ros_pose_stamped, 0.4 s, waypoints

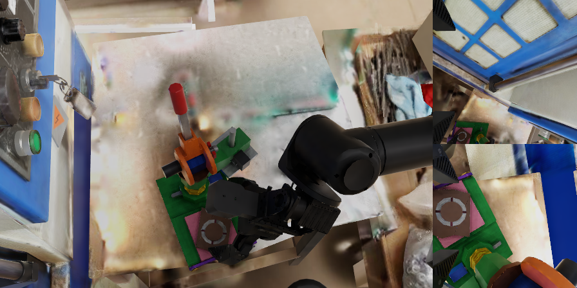R 327 -124 66, 40 31 -86, 61 -79 0, 93. L 265 234 528, 54 -9 -84, -16 -99 0, 108. Camera 169 35 1039, 26 -26 -93, -71 -71 0
right_pose: {position: {x: 0.3273, y: -0.1239, z: 0.0662}, orientation: {x: -0.912, y: -0.312, z: -0.251, w: 0.086}}
right_gripper: {position: 0.0931}
left_pose: {position: {x: 0.2653, y: 0.2339, z: 0.5277}, orientation: {x: 0.956, y: -0.077, z: 0.282, w: 0.024}}
left_gripper: {position: 0.1077}

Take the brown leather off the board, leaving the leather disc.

right_pose: {position: {x: 0.3300, y: -0.1181, z: 0.0659}, orientation: {x: -0.912, y: -0.313, z: -0.250, w: 0.087}}
left_gripper: {position: 0.1078}
